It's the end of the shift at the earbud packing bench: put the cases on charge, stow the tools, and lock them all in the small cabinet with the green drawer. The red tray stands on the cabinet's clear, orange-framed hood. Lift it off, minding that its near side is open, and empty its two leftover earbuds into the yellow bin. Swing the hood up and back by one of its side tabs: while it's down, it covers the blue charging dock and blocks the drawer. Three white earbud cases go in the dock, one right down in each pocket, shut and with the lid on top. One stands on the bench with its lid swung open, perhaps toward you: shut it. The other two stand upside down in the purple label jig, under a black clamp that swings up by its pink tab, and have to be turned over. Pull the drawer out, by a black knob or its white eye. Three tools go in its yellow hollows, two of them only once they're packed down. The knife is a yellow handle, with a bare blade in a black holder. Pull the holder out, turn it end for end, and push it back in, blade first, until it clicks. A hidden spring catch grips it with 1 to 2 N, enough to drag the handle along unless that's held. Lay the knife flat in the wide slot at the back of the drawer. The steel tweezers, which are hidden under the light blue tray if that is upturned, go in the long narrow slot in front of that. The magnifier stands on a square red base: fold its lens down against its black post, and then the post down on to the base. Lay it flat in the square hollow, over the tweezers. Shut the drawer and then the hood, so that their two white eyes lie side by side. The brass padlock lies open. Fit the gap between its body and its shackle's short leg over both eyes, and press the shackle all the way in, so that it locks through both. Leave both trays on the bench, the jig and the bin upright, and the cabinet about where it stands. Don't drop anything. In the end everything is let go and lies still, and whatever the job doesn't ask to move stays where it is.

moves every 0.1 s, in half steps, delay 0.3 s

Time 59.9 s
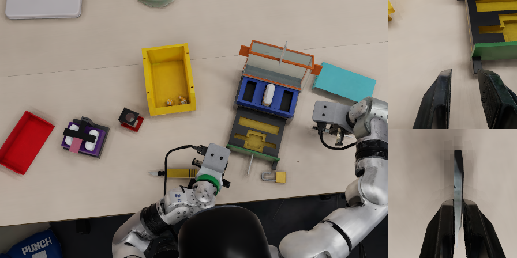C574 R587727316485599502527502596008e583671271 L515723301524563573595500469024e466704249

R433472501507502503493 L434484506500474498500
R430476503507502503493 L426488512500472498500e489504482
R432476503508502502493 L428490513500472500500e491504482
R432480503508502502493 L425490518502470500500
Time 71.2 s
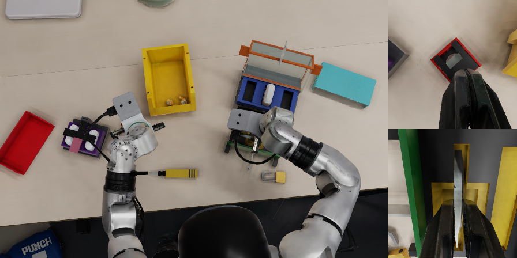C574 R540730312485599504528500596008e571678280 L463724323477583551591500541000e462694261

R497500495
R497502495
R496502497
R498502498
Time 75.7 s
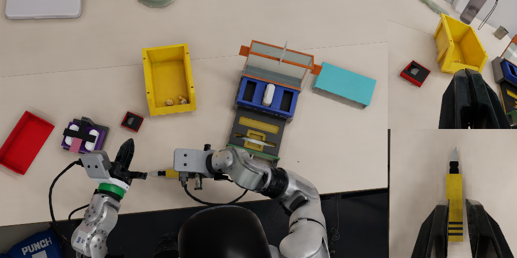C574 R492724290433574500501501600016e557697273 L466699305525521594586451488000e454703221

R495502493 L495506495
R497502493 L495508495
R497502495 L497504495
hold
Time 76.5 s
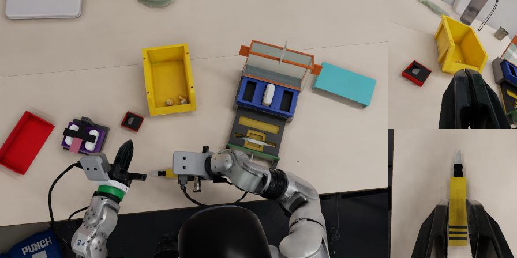C574 R491724289433574500500500600016e557698272 L465699304525521595586451489000e454703220

R495520503500500500519
R497520504500502498510
R497518504
R496516501
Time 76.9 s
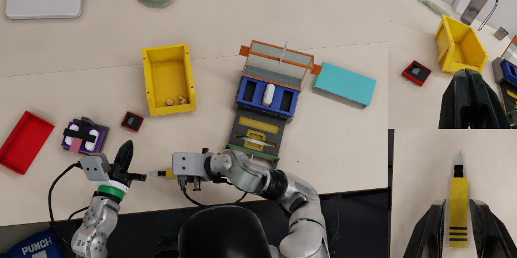C574 R491726289432574499500500600033e557698272 L465699304525522595586451489000e454703220

R498518502
R498518502
R496518501
R498516502
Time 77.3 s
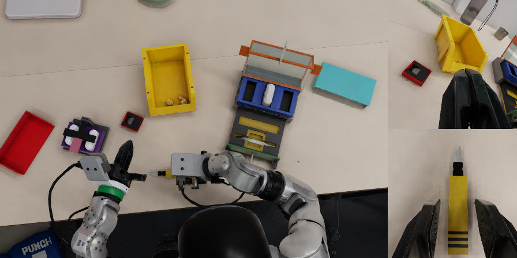C574 R490728290433574500500500600033e557699271 L465699304525522595586451489000e454703220

R500510502
R500504500
hold
hold
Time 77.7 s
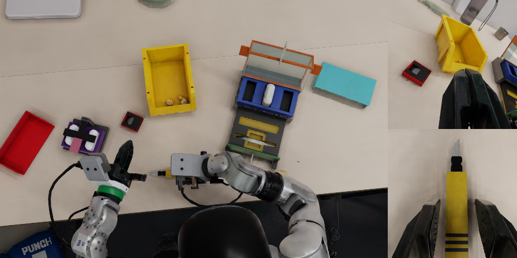C574 R490731290433575501501500600033e557699271 L465699304525522595586451489000e454703220

R500502500498500500466 L500500500500502500524
R500502500498500500467 L500500500500502500524
R500502500498500500481 L500502502500500500517
R500502500498500500482 L498502502
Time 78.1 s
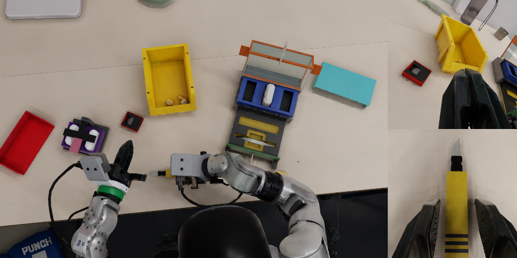C574 R490731290434575501501500600020e557699271 L466699304525521594586451488007e454703220

R502502500500500500482
R502502500500500500482
hold
R500476500 L509490504502502492500
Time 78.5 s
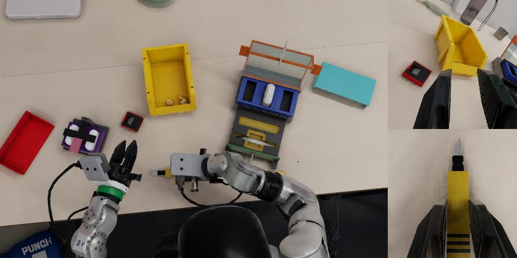C574 R490731290433575500500500600020e557699271 L465699304525521594587451488024e454703220

R502454500 L519478508503502484500
R502434521503506515490 L530474512505502476500
R502426541505512529490 L536476513503502472500
R503444539505512527490 L531484510502502480500
R500440543507512530490 L533486510504504480500
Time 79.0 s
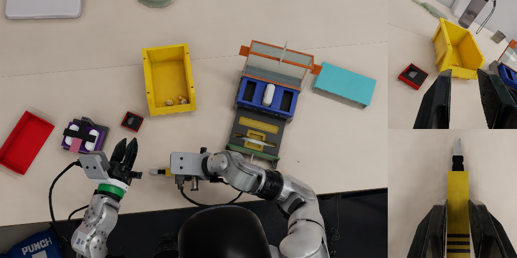C574 R490726291432574501501499600020e557698272 L467696306525518595583446488024e455704222

R499434549508512534490 L536486513505504476500
R500446541507510530490 L533488510504502480500
R502444545506512532490 L532492512502502480500
R502438551508514534490 L538490513504504478500
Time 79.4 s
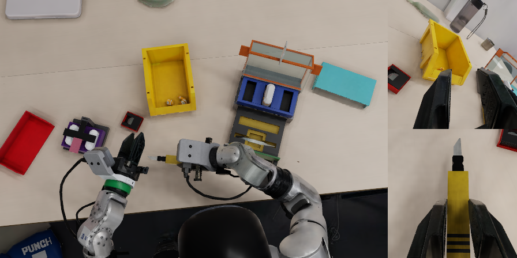C574 R491717299422561510511498599020e559698271 L472694308527513595576436487024e458706225

R502448541507512528490 L532490512503504482500
R502444543507512530490 L530494512503502482500
R504442545506512532490 L530494512504502480500
R504446542507510530490 L529494510503502482500
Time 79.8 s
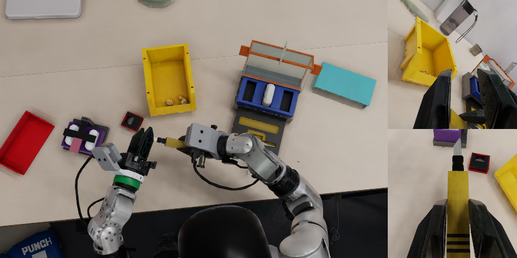C574 R491709306413547518519498598020e560699270 L477692310529508595567428485024e463708227

R505452536505510525490 L524492513505502487500
R502456531506508523490 L523492517504504489500
R503460529506508522490 L523494519504504491500
R502468521505504515490 L520496514501504494500
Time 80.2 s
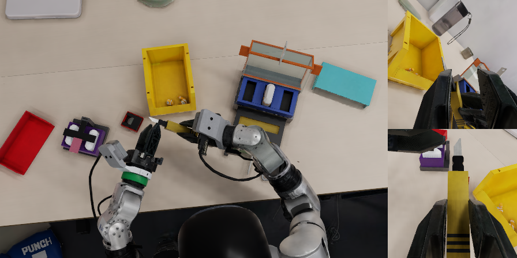C574 R492701314409531526527500596020e559700269 L480691313529503596559421484024e467710229

R500476510504502509490 L518496514
R499484504 L515496515
R498484500 L515498517502502498500
R498486500 L512500512
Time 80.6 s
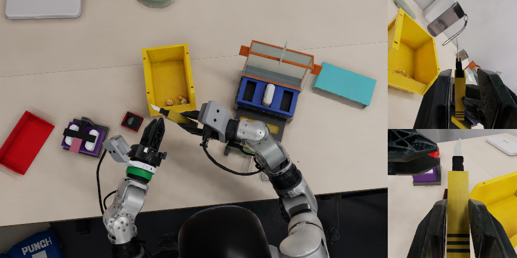C574 R492699317408525529530501595020e558700269 L482691315530501595556419483024e469710231

R498486500 L514498513
R498486500 L516494513
R498488500 L515494515
R498490500 L516496511
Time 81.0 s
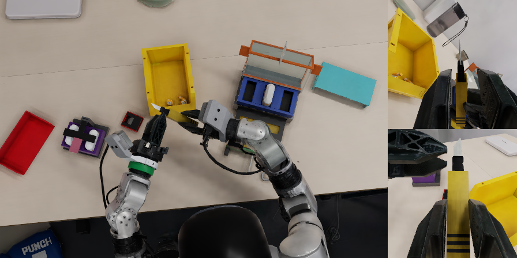C574 R492698317408525529530501595020e558700269 L482691318529501596556419484024e469710234

R498496500 L513496507
L512494502
L512494500
L512494500
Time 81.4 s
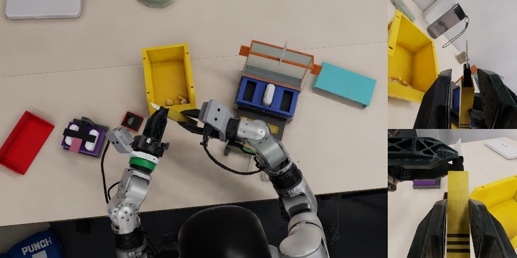C574 R492697317407523529530500596020e558700269 L483691320528501596556419484024e470710235

L512494500
L508494500
L504496499
L504498501
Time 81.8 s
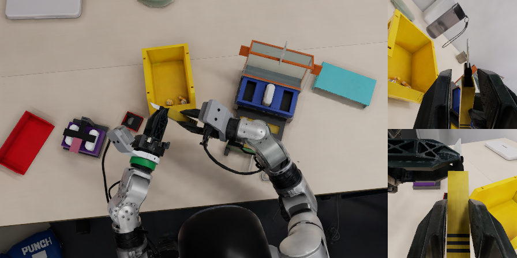C574 R492697317407523529530500595020e558700269 L484691320529501596556419483024e470710236

L502498500
L502498500500500500477
L500500500500500500477
L500500500500500500489
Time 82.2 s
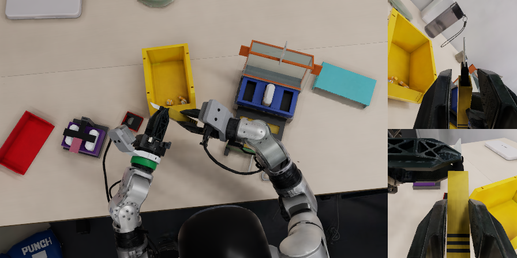C574 R492697317407523529530500595020e558700269 L484691320530500595556419483024e470710236

L500500500500500500495
L500500500500500500495
L500500500500500500495
L489492502
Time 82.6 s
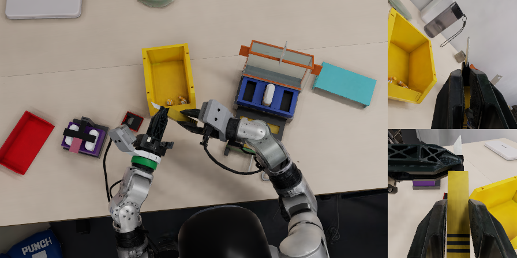C574 R492697317407523529530500595020e558700269 L484691320530500595556419483007e470710236

L481484504
L472480507
L466476510
L468478508
L470480508
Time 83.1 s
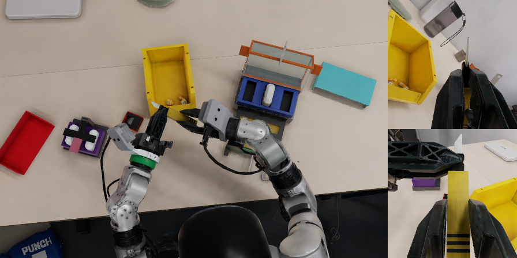C574 R492696317407522529530499596020e558700269 L482689321530500595557420482007e468709238

L477490506511500539495
L487496502525498582495
L494502501535496615495
L498500500538498621495
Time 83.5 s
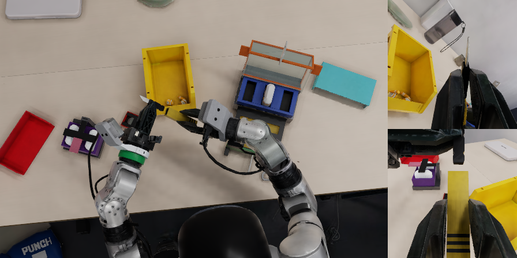C574 R492697317407523529530499595020e558700269 L478685322531499595560422480007e463707240

L496500501539496624495
L496498501542496622495
L498496502542498622495
L496494501542498622495
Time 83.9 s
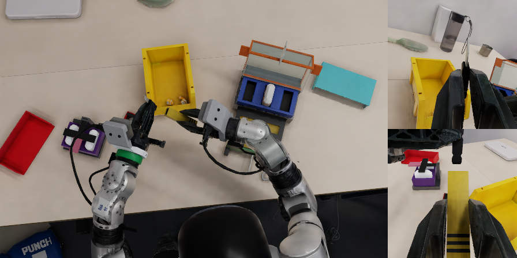C574 R492697317407523529530500595020e558700269 L478686322531502595594486470007e453702238

L496492501542498622495
L494490501544498622495
L491490502546496623495e470458507
L493490503544496620495e478464508
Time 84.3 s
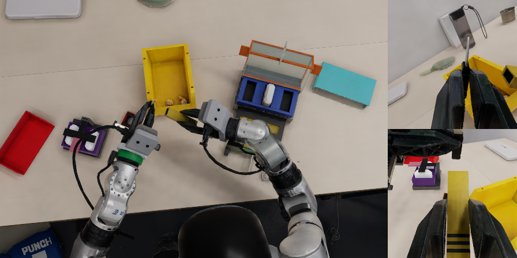C574 R492697317407523529530500595020e558700269 L478687322532504595576559472007e445695238

L491490502544496622495
L485490503543494624495
L487492504545496625495
L489490504545496625495
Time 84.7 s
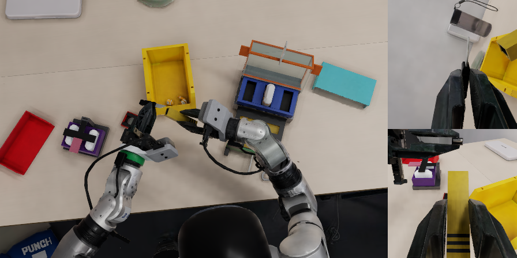C574 R492697317407523529530500595020e558700269 L479687321532503595514599492007e439687240

L487490506531496583495
L487488504519496540495
L487488506508496510495
L487484506507496503495
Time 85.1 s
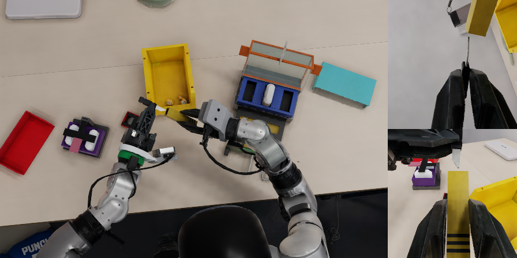C574 R492697317407523529530500595020e558700269 L479688321532504595449585514007e437681242

L484484507507494503495
L484482507507496503495
L487484506508496502495
L493488503
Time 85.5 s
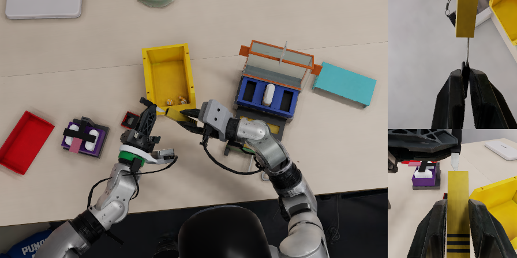C574 R492697317407523529530500595020e558700269 L478688321531504595445582515007e437680242

L498494502
hold
hold
hold
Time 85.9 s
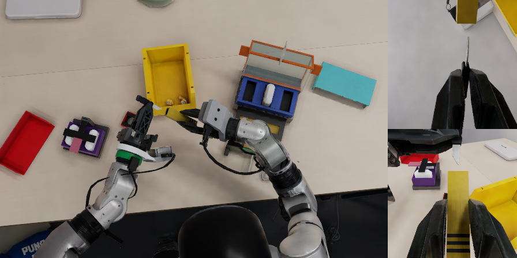C574 R492697317407523529530500595020e558700269 L477687322530502595445582516007e437680242

hold
L511504498498498498495
L520510494497498493495
L522512492
L520516492
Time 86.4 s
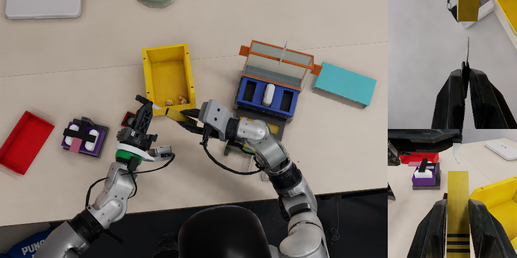C574 R492697317407523529530500595020e558700269 L477686322530501595445582516007e437680242

L518514493
L518514493
L518514493
L518514493
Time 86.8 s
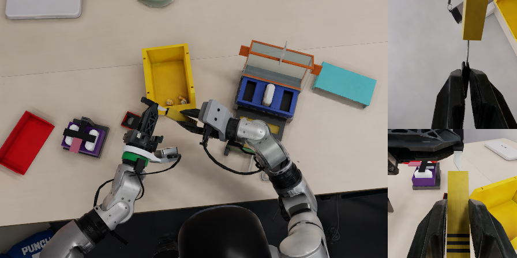C574 R492697317407523529530500595020e558700269 L480688321529501596447583515007e438683243

L513512494
L513512494
L513514494
L511512494
